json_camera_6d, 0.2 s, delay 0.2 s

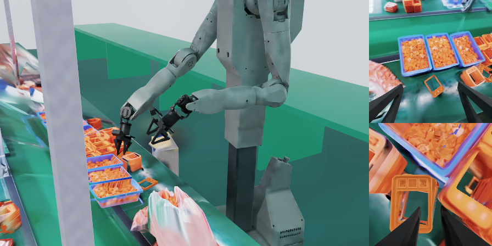R -334 153 2070, -14 98 -16, -95 -9 29, 33. L -144 61 1711, -73 68 9, -28 -41 87, 89. Base. Camera 897, 0 -94 -34
{"right": {"position": [-0.334, 0.153, 2.070], "rotation": [-0.267, -0.193, -0.944, -0.953, -0.094, 0.289], "gripper": 0.033}, "left": {"position": [-0.144, 0.061, 1.711], "rotation": [-0.630, -0.603, -0.489, -0.278, -0.413, 0.867], "gripper": 0.089}, "base": [0.000, 0.000, 0.000]}

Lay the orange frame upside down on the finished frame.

{"right": {"position": [-0.335, 0.155, 2.072], "rotation": [-0.260, -0.187, -0.947, -0.954, -0.099, 0.282], "gripper": 0.000}, "left": {"position": [-0.144, 0.061, 1.711], "rotation": [-0.630, -0.604, -0.488, -0.278, -0.411, 0.868], "gripper": 0.089}, "base": [0.000, 0.000, 0.000]}
